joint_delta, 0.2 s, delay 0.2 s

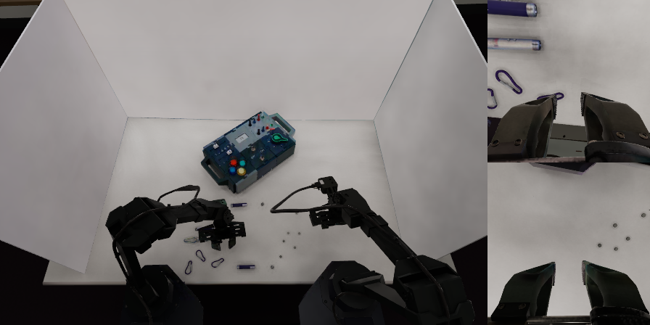R joints 10 -24 56 -1 57 2, 189 -260 151, 0 -1 -100, -16 99 -1, 29. L joints -44 13 43 -13 44 -43, 153 85 49, -24 0 -97, 10 -99 -2, 27. Camera -127 5 1078, 51 0 -86, -3 -100 -2

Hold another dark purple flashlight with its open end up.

R500500500500500500501 L437512460534532220501
